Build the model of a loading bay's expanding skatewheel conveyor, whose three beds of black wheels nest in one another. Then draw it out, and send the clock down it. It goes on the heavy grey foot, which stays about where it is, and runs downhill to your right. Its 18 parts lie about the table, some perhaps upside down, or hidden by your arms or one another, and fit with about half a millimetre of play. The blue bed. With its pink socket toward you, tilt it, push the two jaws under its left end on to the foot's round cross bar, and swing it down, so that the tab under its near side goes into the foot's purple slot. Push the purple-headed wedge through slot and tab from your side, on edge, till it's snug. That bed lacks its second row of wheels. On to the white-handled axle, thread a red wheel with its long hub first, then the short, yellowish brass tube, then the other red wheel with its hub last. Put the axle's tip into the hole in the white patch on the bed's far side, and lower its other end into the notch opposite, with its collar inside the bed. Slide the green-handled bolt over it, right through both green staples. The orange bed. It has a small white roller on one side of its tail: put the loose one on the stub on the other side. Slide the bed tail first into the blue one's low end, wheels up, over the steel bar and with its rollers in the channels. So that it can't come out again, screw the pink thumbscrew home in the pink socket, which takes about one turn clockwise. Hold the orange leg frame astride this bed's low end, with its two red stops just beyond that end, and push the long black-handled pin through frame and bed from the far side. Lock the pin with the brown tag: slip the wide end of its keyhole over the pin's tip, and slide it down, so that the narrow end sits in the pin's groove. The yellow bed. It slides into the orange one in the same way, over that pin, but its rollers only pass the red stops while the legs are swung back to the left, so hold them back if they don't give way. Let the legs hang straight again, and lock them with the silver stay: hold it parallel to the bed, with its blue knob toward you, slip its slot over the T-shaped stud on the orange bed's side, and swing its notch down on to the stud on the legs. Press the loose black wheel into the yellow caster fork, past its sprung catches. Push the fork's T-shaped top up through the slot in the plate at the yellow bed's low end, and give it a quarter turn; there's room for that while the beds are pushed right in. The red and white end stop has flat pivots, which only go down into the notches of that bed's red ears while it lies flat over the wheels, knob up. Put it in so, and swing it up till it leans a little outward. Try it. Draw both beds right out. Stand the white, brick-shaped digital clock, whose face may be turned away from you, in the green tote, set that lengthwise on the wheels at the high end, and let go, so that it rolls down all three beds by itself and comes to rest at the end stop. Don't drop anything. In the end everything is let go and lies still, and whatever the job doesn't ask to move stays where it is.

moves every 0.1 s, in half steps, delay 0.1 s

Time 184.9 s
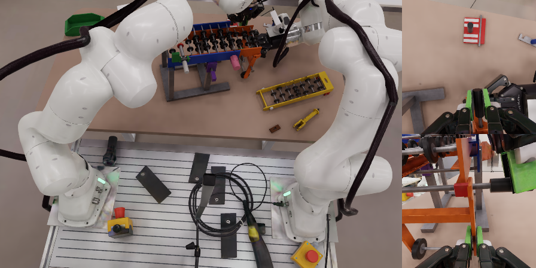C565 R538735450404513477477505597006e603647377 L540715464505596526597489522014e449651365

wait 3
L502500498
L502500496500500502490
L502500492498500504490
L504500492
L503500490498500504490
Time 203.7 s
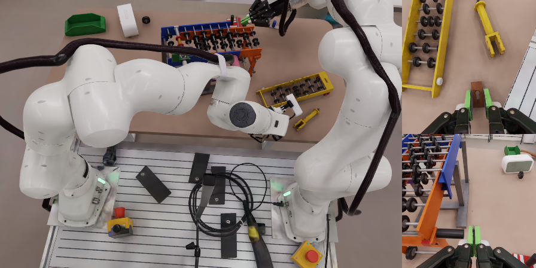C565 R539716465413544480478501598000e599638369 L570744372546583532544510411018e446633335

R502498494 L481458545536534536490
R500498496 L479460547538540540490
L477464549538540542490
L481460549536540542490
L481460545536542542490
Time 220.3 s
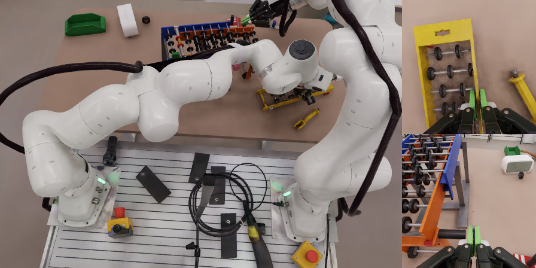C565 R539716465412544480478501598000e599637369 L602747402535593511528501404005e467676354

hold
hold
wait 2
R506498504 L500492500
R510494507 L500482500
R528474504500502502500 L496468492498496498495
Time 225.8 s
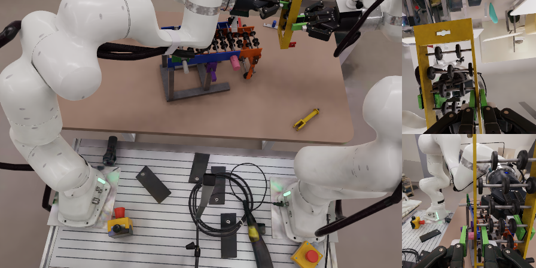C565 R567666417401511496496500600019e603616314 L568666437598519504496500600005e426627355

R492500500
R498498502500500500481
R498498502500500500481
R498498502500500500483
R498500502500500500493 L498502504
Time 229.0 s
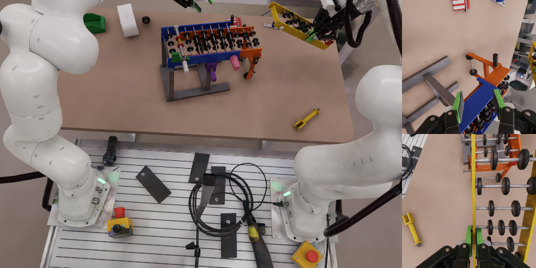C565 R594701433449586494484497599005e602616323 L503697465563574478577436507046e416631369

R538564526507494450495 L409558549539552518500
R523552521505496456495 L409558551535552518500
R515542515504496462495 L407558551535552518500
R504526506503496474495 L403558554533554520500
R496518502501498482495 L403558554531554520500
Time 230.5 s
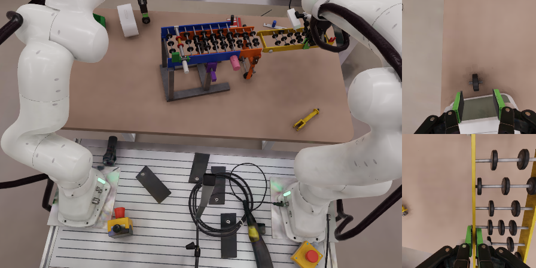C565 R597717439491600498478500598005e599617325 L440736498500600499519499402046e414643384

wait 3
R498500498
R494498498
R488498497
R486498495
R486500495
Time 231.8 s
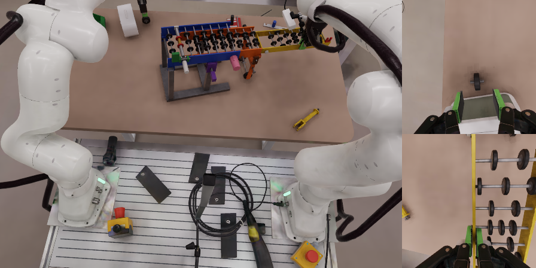C565 R593716437491600498478500598005e598616324 L440736499500600500519500402046e414643384

R486500497
R486500497
R486498497
R484498497
R486498497
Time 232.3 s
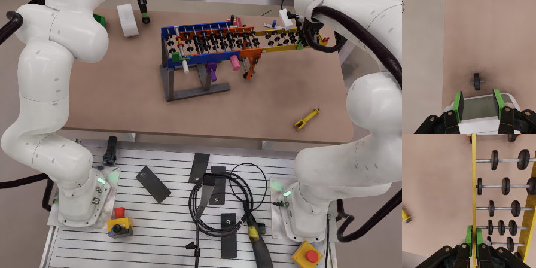C565 R590715437491600498478500598005e597616323 L440736499500600500519500402046e414643384

R490500497
R494500498
R496500498
R496502498
R496502498
R496502498
R496502498
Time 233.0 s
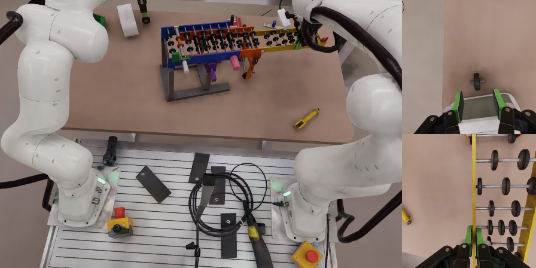C565 R589715437491600498478500598005e597616323 L440736499500600500519500402046e414643384

R496500498
hold
R498502500
R500506500
R498508500
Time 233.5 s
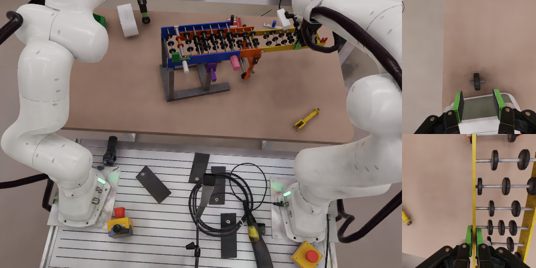C565 R588715436491600498478500598005e597616322 L440736499500600500519500402046e414643384

R498510500
R496506500
R494506500
R492502500
R492502500
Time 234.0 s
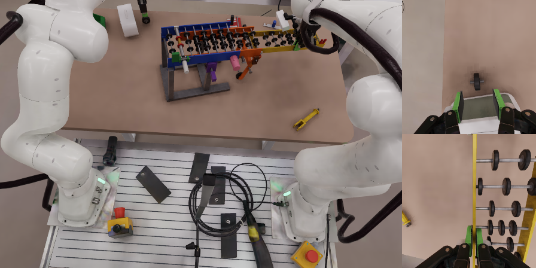C565 R588716436491600498478500598005e597616322 L440736499500600500519500402046e414643384

R492502500
R492500498
R492498498
R492498498
R492498498
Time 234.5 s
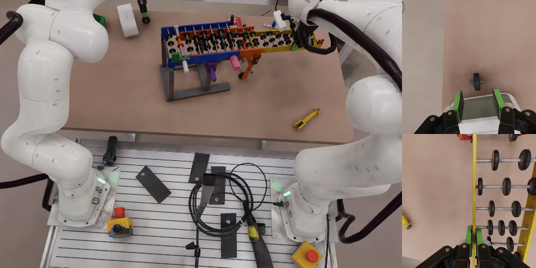C565 R585716436491600498478500598005e597616322 L440736499500600500519500402046e414643384

R490498499
R488496499
R488496497
R488496497
R486496497
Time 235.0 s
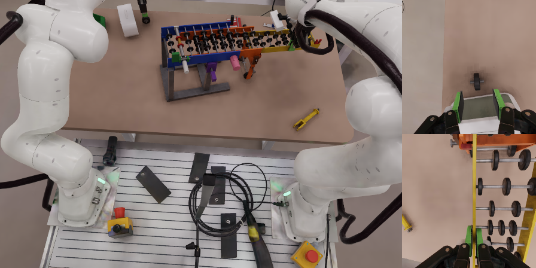C565 R583715435491600498478500598005e596616322 L440736499500600500519500402046e414643384

R486498497
R486498497
R490498499
R488498499
R488498499
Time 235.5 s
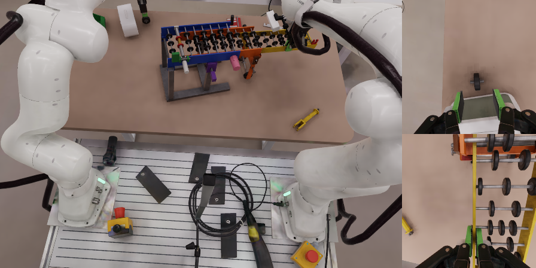C565 R579715434491600498478500598005e596616321 L440736499500600500519500402046e414643384

R488498499
R490498497
R488498497
R492498498
hold
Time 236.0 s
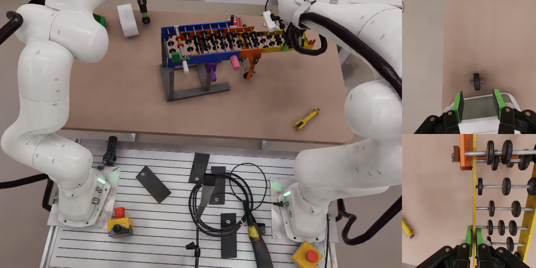C565 R577715434491600498478500598005e596616321 L440736499500600500519500402046e414643384

hold
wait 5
R494498500
R488498499
R474496493
R463496492
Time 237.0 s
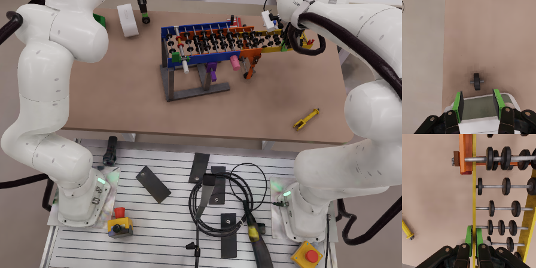C565 R574714433491600498478500598005e595616320 L440736499500600500519500402046e414643384

R457494490
R457494490
R457494490
R457494490
R461496490
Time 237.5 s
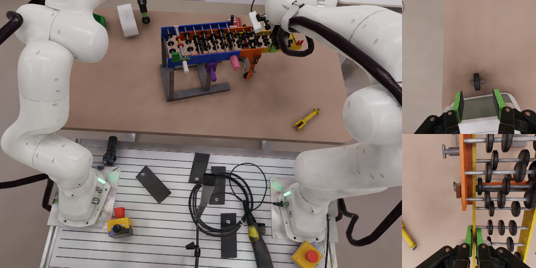C565 R564713431491600498478500598005e594616319 L440736499500600500519500402046e414643384

R465496492502498500495
R478498495502498500514
R486498497500500500511
R496500498500500500511
hold
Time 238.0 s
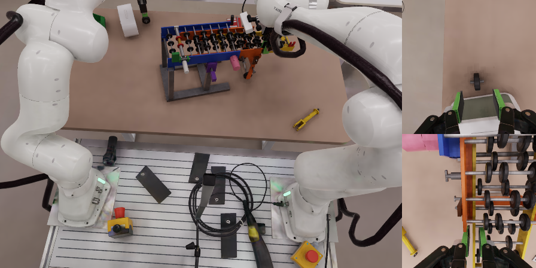C565 R558712430491600498477500597017e594616318 L440736499500600500519500402046e414643384

R498492498
R498482498
R502460500
R506448502
R531454516
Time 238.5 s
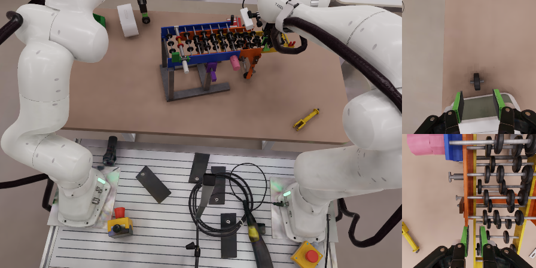C565 R558706430491600499477499597017e594616318 L440736499500600500519500402046e414643384

R552470527
R578496542498502500484
R585510547498502500484
R587520549498500500486
R583522547
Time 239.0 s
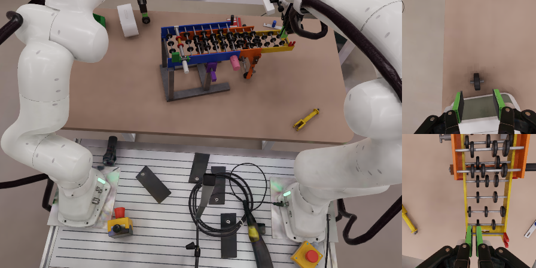C565 R577702440490599498479500598000e596617323 L440736499500600500519500402046e414643384

R564532538
R550542529
R523558515
R508566508
R496562500
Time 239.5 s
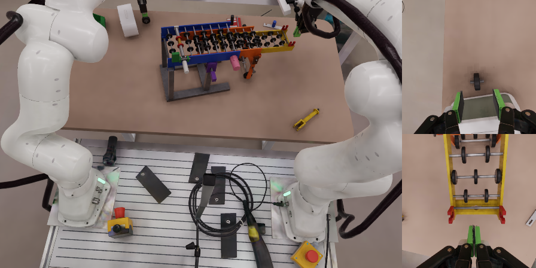C565 R588712446489599498479500598000e598618331 L440736499500600500519500402046e414643384

R490552499
R480530495
R472516496
R464504494
R461500492
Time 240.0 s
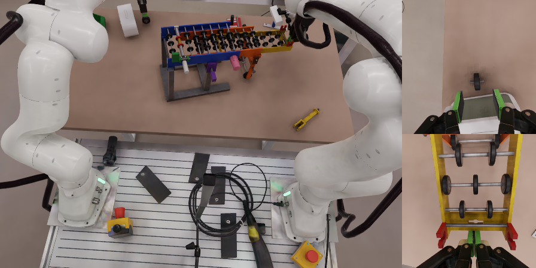C565 R582720445490599498478500598000e598618333 L440736499500600500519500402046e414643384

R461498490
R463498490
R465500490
R467502490
R474500493
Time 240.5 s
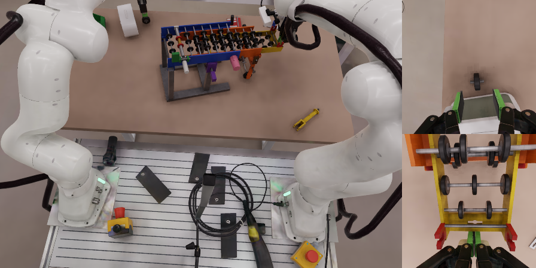C565 R574720444490599498478500598000e596618332 L440736499500600500519500402046e414643384

R480500495
R486502495
R486502495
R488502497
R490502497
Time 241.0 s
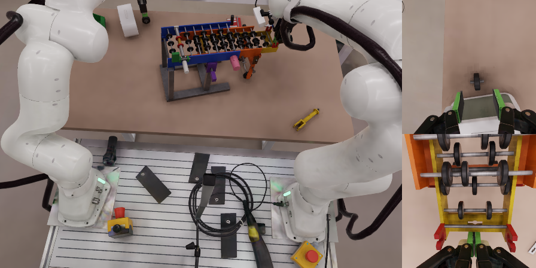C565 R569719442490599498478500598000e596618331 L440736499500600500519500402046e414643384

R496502498
R496502498
R496502498
R496502498
R496502498
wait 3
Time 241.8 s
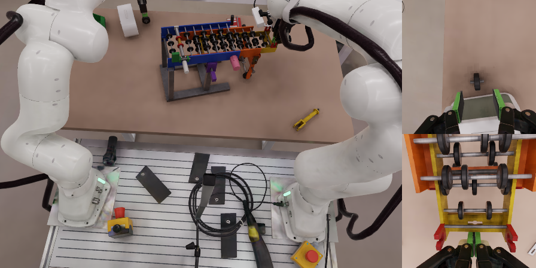C565 R569719442490599498479500598000e596618331 L440736499500600500519500402046e414643384

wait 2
R506494500
R512486501
R525480515500504504500
R536478530501506510500
R536502568501512524500
R528524597502520536500
R523548625501526546526
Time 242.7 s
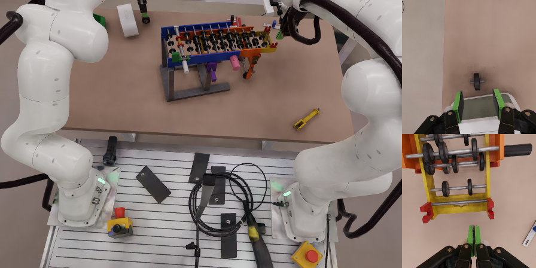C565 R574717451478598501487496599000e598620336 L440736499500600500519500402046e414643384

R518552633501528548526
R512548636501528548523
R512548634501530548515
R514540613500526542506
R515534595502520534500
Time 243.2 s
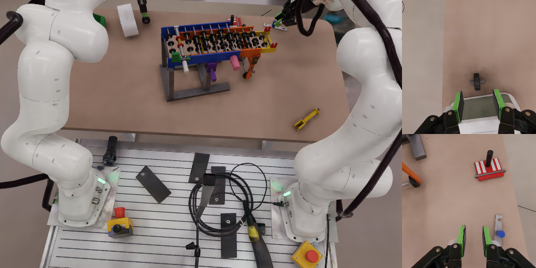C565 R578731484441580512517498598026e607634364 L440736499500600500519500402046e414643384

R507516560501512520500
R506508536501508512500
R505500514
R506498506
R506500502
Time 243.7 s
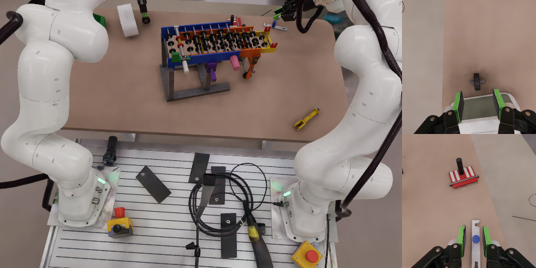C565 R579735495432571518527501596026e611643373 L440736499500600500519500402046e414643384

R506500502
R508500502
R508500502
R504500502
hold
hold
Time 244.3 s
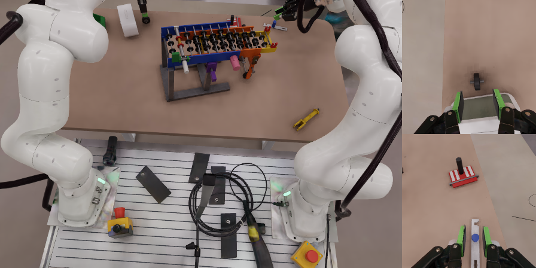C565 R579735495431571518526501596026e611643373 L440736499500600500519500402046e414643384

hold
R502512502
R500524502
R498542502
R496550502
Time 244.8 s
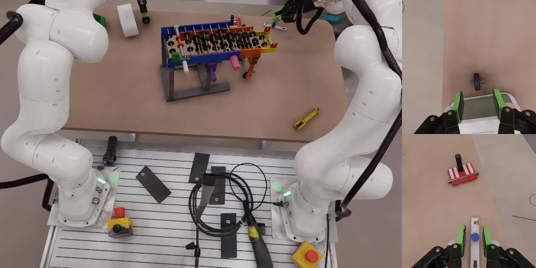C565 R580738495432571518526501596026e612645374 L440736499500600500519500402046e414643384

R496544502
R496536502
R498520502
R498514502
R498506502
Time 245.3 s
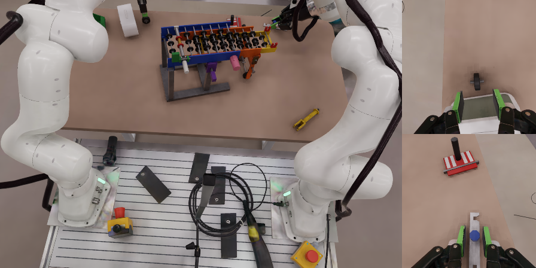C565 R579748496432571518526501596026e612649377 L440736499500600500519500402046e414643384

hold
R500498500502500500474
R500498500502500500474
R500500498500500500476
R498500498500500500486
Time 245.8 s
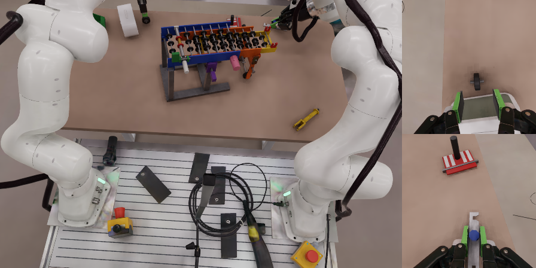C565 R579748496432571518526500597015e612648377 L440736499500600500519500402046e414643384

R498500498500500500486
R500500498500500500486
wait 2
R500492498
R500484498
R500466492500494496490
R497456484502488494490
R496450470505474484490
R496454458507464476490
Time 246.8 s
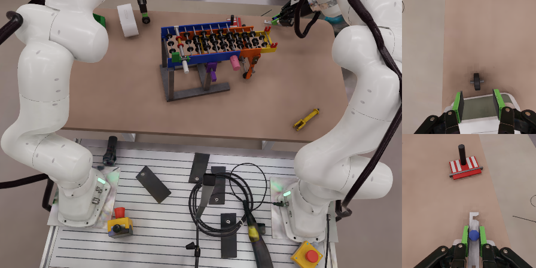C565 R579740493434574514516496599015e610645374 L440736499500600500519500402046e414643384

R495458446506456468490
R497458442508450463490
R500458438506450462490
R503456440504452462490
R505456440504454460490
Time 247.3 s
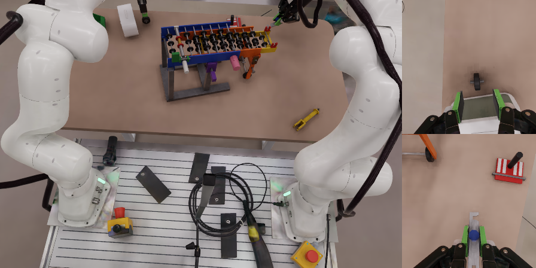C565 R577730480456590496473491596015e604637367 L440736499500600500519500402046e414643384

R505456440502454460490
R504454436502456460490
R508454437502456460490
R510456437502456458490
R506456438502458458490
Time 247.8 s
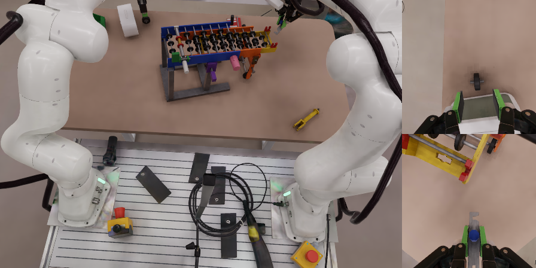C565 R579716463500599488431509572015e597627354 L440736499500600500519500402046e414643384

R507456440504460458490
R508458437504460458490
R508462437504458458490
R504464438504460458490
R506468438504460458490
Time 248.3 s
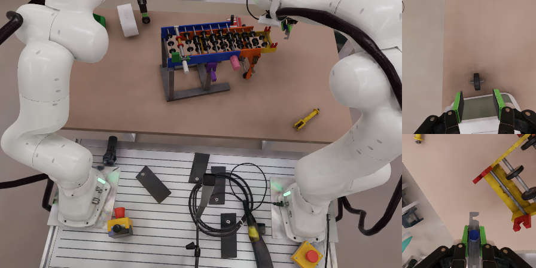C565 R579705447541591499417538542015e593620338 L440736499500600500519500402046e414643384

R505470440506460458490
R503476442508460459490
R499478442508460459490
R497484442508460459490
R493490444508460459490
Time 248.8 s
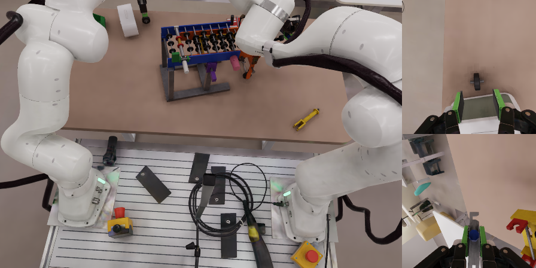C565 R578698432568569524427567514015e593617319 L440736499500600500519500402046e414643384

R489498447510460459490
R487502449512460459490
R479510449512460461490
R475516449512460463490
R465526454514460463490
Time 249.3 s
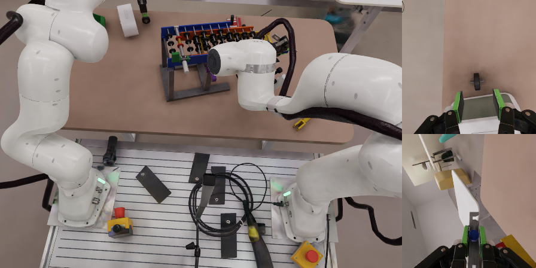C565 R573699420574542553452588498015e594616305 L440736499500600500519500402046e414643384

R461534456514460463490
R456540462512464465490
R452540469512466467490
R453536483511474475490
R457534492509480483490
